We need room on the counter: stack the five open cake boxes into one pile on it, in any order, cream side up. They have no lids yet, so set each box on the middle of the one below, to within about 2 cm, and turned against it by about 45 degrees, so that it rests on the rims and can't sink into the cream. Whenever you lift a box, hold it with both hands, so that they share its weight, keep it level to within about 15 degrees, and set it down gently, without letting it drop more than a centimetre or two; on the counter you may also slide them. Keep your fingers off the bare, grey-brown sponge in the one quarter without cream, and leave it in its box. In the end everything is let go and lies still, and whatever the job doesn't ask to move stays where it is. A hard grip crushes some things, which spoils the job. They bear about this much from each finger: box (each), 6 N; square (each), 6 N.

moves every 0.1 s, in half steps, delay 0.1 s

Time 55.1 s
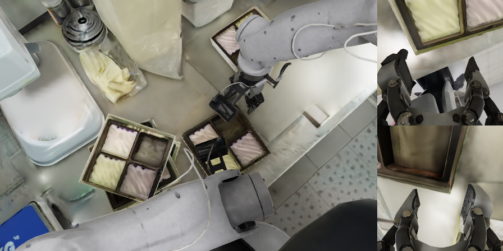C573 R535712333495597477432514572066e578587319 L527701276508597523594484531079e459598235

hold
R500500494499502502500 L490502499500506500500
R498502490499506502500 L481506497500512500500
R496502486500506500500 L471514496499516502500e507462501
R499502486501504498500 L469522497499516502500e510466504
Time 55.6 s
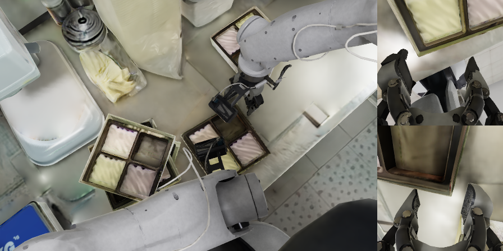C573 R535713332494597477434514574066e578587319 L525702276511597523595483526079e459596235

R499504489 L473532501502512504500
R501506493500502500500 L484542500
R501508498 L497544497
R503508497e486498498 L500542497
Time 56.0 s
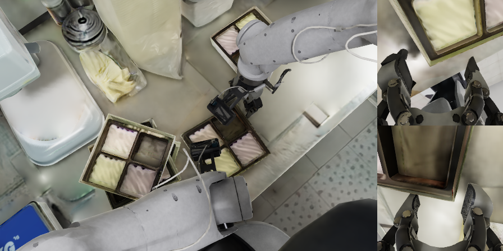C573 R535714330494597477436514575066e577587318 L521710276511597522597485519079e461595236

R500506497e486494498 L502530504
R501502496 L503520508
R500500494 L505510512
R501500493 L505504512e500516500
